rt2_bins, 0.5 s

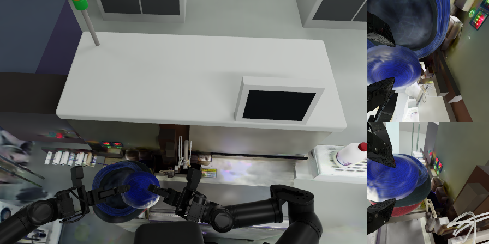R 331 76 281, 45 63 -63, -8 -67 -74, 66. L 332 197 281, 37 -69 -62, -3 -68 73, 65. Camera 75 -40 1342, 47 -1 -88, -2 -100 -1

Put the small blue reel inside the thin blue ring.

0 133 150 127 128 127 128 93 133 151 127 128 128 127 92
